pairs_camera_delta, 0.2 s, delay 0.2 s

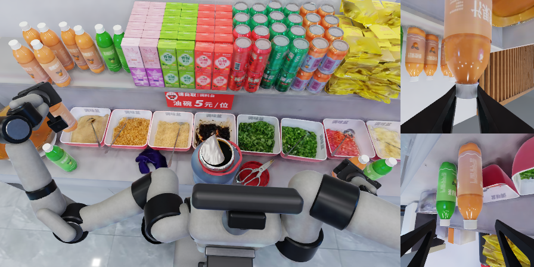R 583 148 884, 56 -14 81, -67 -65 36, 88. L -504 -129 741, -50 -38 78, -81 52 -27, 28. Camera 1042, 0 -49 -87

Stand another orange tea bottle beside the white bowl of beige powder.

R: position x=+0 y=+0 z=+0 grip=+2 | L: position x=+2 y=+110 z=+61 rotation rx=-1.0 ry=-2.3 rz=-3.6 grip=-28
